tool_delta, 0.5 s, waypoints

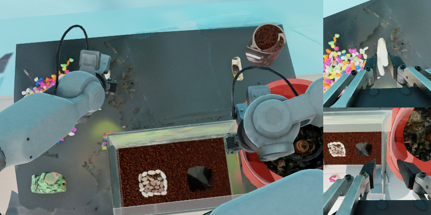R 182 1113 174, 1 100 -4, 99 0 12, 40. L -151 1257 381, 6 94 34, 98 0 -18, 19. Camera 1338, 0 97 24, 100 0 0

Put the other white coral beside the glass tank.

R500500500500500500501 L333470457498500504481
